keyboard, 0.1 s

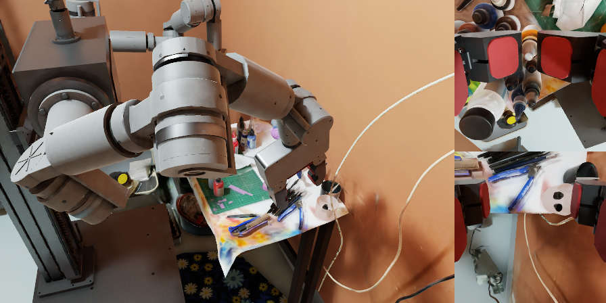R 208 717 730, 24 90 38, 83 -39 40, 106. L -38 767 1122, 0 100 1, -27 1 -96, 2. Camera 884, 0 62 79, 100 0 0

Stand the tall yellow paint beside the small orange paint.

R> x1 L> a3 s9 x2
